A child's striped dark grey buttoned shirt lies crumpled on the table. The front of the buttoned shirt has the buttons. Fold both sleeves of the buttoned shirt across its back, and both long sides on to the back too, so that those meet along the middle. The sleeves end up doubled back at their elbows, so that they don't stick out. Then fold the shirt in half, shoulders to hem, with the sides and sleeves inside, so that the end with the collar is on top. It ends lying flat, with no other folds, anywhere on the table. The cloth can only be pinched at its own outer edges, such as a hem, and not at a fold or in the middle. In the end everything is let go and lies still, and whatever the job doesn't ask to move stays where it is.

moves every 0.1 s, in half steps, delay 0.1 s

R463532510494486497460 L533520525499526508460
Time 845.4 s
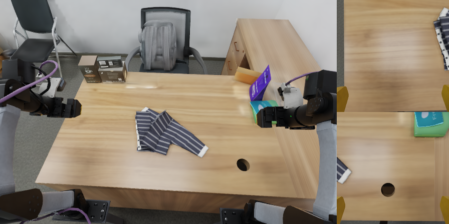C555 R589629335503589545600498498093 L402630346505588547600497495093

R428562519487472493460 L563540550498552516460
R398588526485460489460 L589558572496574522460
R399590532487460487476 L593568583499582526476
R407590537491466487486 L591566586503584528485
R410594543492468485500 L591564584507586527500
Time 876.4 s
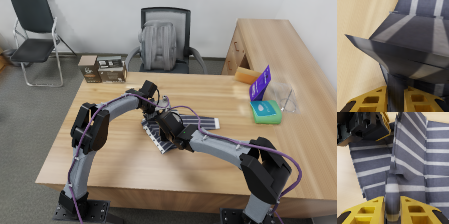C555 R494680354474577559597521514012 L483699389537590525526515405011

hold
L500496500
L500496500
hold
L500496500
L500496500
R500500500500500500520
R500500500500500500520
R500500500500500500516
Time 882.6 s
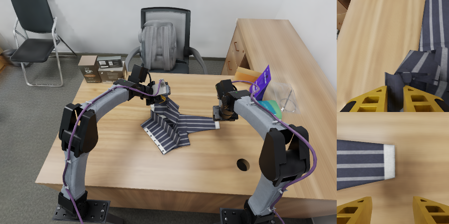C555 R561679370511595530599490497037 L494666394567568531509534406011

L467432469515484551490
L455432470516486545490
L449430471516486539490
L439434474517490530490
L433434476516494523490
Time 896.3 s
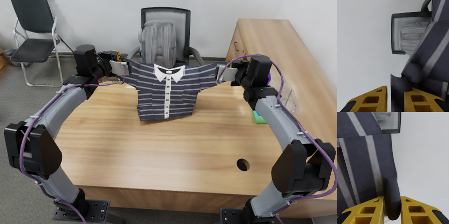C555 R564623409488523597501403523011 L445618416537519591500598480011

R523304570564504496490 L499338568556504501490
R524300556558504496490 L497336557548504501490
R521312530546504496490 L497352534534504503490
R519342510530504495490 L494378517521502506490
R520386498518504496490 L492422505507502507490
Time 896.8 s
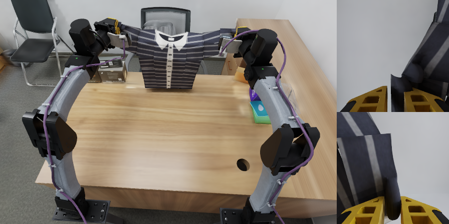C555 R565591422488495599501400495011 L446586427538491592503600508011

R520418496510504497490 L492456505499502508490
R520458498504504498490 L493498509493500509490
R520482502504506498490 L493526515491500507490
R520490500504506498490 L493536515491500507490
R520484500508506497490 L493528513495500507490
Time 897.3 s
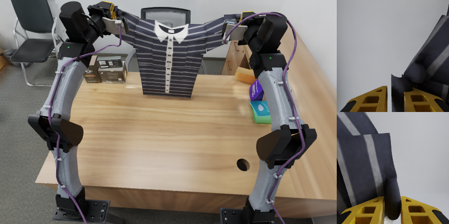C555 R565584422487495599501400495012 L446578427539491592503600509011

R520478498510506497490 L493520511497500506490
R520472496512506497490 L493514509499500506490
R520470496512506497490 L495508507
R514472497512504499490 L496502502
R510472495512504499490 L498492498
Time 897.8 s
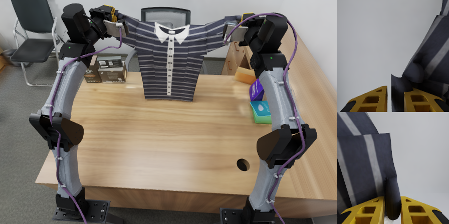C555 R567584422489495599500400495012 L445582429538495592500600506011

R504474496510502499490 L499488494
R502482496508502499490 L500488496
R500488496 L500492496
R500492496 L500492496
L500496498
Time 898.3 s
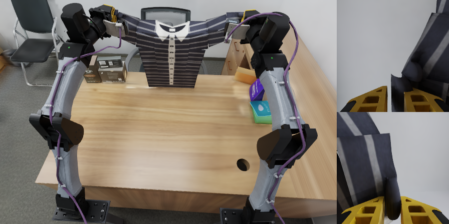C555 R567581422489490599499400490012 L445581428539494592500600507011

L500496498
L500496498
L500496498
L500496498
hold
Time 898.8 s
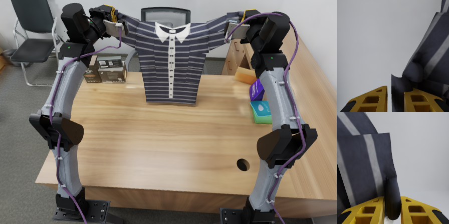C555 R567581422489490599499401490012 L445581428539494592500600507011

L500496498
L500496498
L500496498
hold
R500496496 L500496498
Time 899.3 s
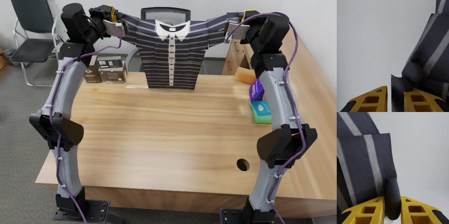C555 R567582422489491599499400491012 L445581428539494592500600507011

R500496496
R498496496
R500496496
R500494496
R500494496
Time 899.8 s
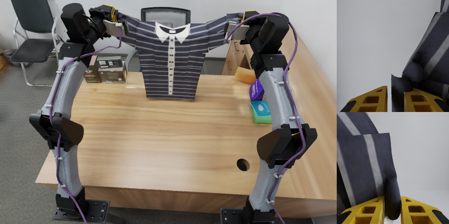C555 R567582422489491599499400491012 L445581428539494592500600507011

R500494496
R500494496 L500496498
R500494496 L500494498
R498496498 L500494498
L500494498
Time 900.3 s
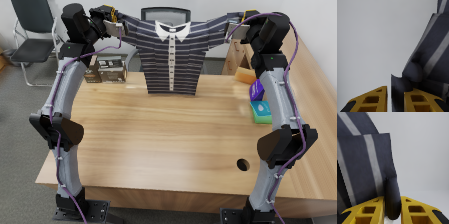C555 R567581422489490599499400490012 L445581428539494592500600507011

L500494498
L500494498
L500494498
L500494498
L500494498
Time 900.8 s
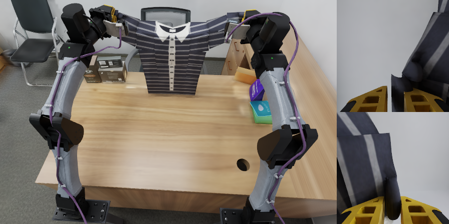C555 R567581422489490599499400490012 L445581428539494592500600507011

L500494498
L500496498
L500494498
L500496498
L500496498
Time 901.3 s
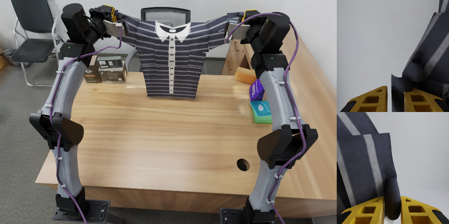C555 R567581422489491599499400490012 L445581428539494592500600507011

L500496498
L500496498
hold
hold
R500504502
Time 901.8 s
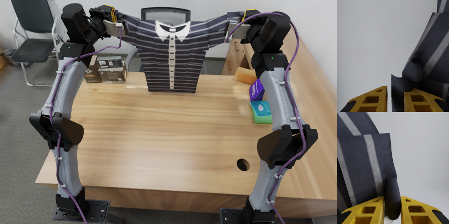C555 R567581422489490599499400490012 L445581428539494592500600507011

R500504502
R500504502
R500504502
R500504502
R500504502
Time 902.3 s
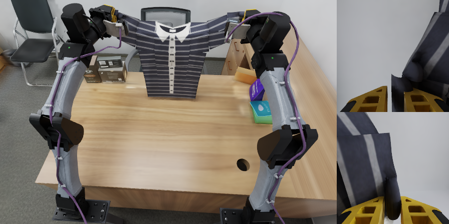C555 R567581422489490599499400490012 L445581428539494592500600507011

R500504502
R500504502
R498504502
R498504502
R500504502
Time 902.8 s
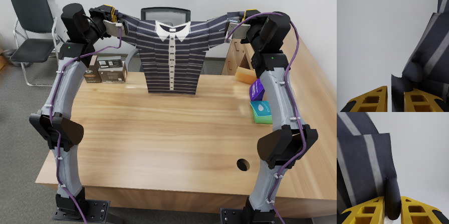C555 R567581422489490599499400490012 L445581428539494592500600507011

R500504502
R500504502
hold
R500504502
hold
